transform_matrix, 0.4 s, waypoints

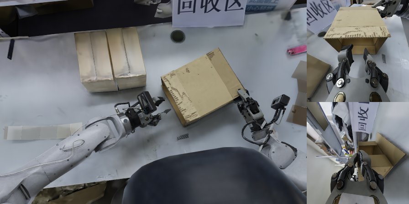R 388 -294 120, 96 29 -1, 0 -1 -100, 2. L 374 -30 91, 33 -90 -27, -94 -35 0, 29. Camera 191 34 969, 22 -3 -97, -12 -99 0
right matrix: 0.287 -0.004 0.958 0.388 -0.958 -0.008 0.287 -0.294 0.007 -1.000 -0.006 0.120; gripper: 0.002
left matrix: 0.093 -0.938 0.334 0.374 -0.250 -0.347 -0.904 -0.030 0.964 0.001 -0.267 0.091; gripper: 0.029

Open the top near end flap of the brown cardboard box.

right matrix: 0.233 0.002 0.972 0.385 -0.972 -0.003 0.233 -0.298 0.004 -1.000 0.001 0.121; gripper: 0.000
left matrix: 0.088 -0.939 0.333 0.373 -0.246 -0.345 -0.906 -0.029 0.965 -0.002 -0.261 0.119; gripper: 0.018
